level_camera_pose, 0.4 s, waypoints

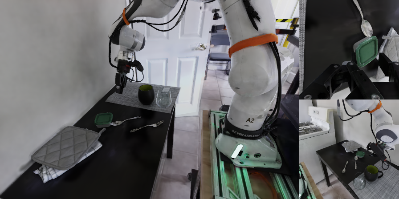R -185 400 727, -20 80 -57, -9 -59 -80, 43. Camera 534, -2 53 85, 100 4 0
R454600432480580443491441420043

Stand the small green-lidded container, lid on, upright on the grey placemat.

R437614428476564427507426433042
